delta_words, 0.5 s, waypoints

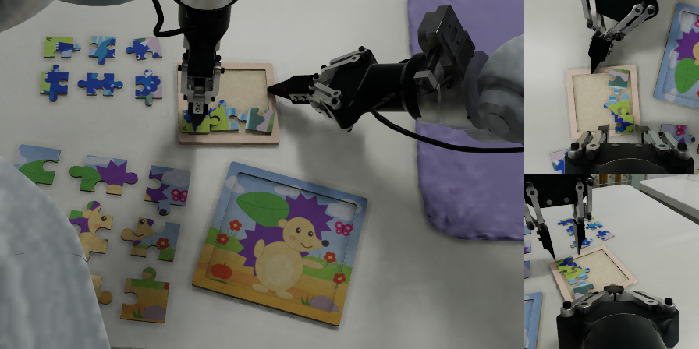R 105 838 628, -75 57 34, 41 0 91, 0. L 21 818 588, 1 100 -4, -1 -4 -100, 37. Camera 851, 9 85 52, 99 -11 0

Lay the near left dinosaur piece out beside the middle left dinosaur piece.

R right 1 down 2 tipaway 0 L right 9 down 3 near 4 tipaway 0 close 1
